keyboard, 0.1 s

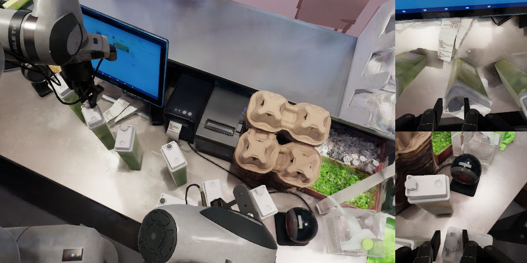R 96 689 86, 43 89 14, 31 0 -95, 35. L -324 690 447, -10 98 -16, 85 0 -52, 34. Camera 906, 0 89 45, 100 0 0

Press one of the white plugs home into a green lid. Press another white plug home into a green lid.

R> a1 r3 x1 L> a1 r4 s1 x1
